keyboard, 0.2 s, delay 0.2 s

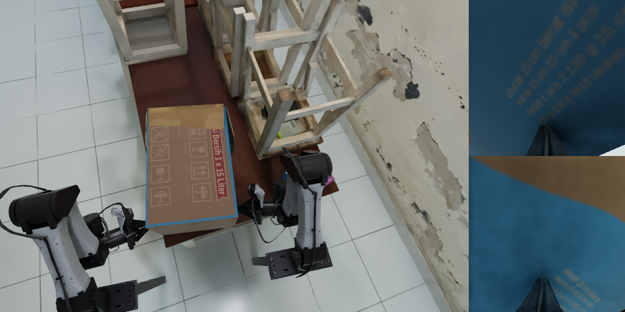R 84 929 181, -95 30 2, 19 54 82, 0. L -227 925 123, 86 28 43, 51 -54 -67, 0. Camera 1065, 7 92 39, 100 -7 0

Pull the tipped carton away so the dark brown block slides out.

R> a2 r15 w6 k2 j1 L> r16 w6 l1
